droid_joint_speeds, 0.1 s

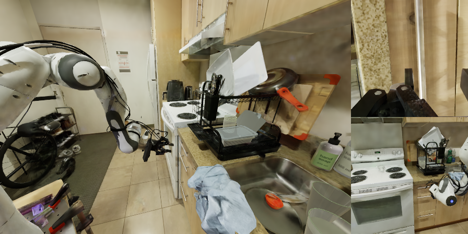R joints 5 44 8 -115 -123 117 73, 679 -22 -66, 73 -61 -31, -21 24 -95, 50. Camera 186 -490 411, 71 61 -35, 65 -76 -1

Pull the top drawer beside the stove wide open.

[0.02, 0.08, -0.05, 0.07, -0.12, -0.01, -0.01, 0.42]
